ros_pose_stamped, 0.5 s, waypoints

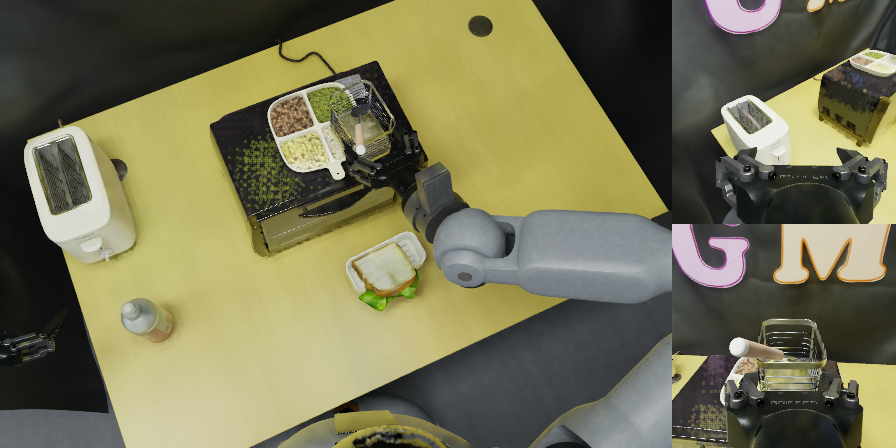R 540 -45 327, 83 37 -42, 41 -91 0, 77. L 305 476 317, 77 -28 -57, -36 -93 -3, 102. Camera 84 35 1249, 31 -2 -95, -7 -100 0
right_pose: {position: {x: 0.5400, y: -0.0453, z: 0.3270}, orientation: {x: -0.824, y: -0.177, z: -0.525, w: 0.113}}
right_gripper: {position: 0.0767}
left_pose: {position: {x: 0.3054, y: 0.4755, z: 0.3167}, orientation: {x: 0.870, y: -0.171, z: 0.456, w: 0.070}}
left_gripper: {position: 0.1018}

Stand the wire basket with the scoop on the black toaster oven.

right_pose: {position: {x: 0.5808, y: -0.1030, z: 0.3025}, orientation: {x: -0.831, y: -0.146, z: -0.530, w: 0.090}}
right_gripper: {position: 0.0356}
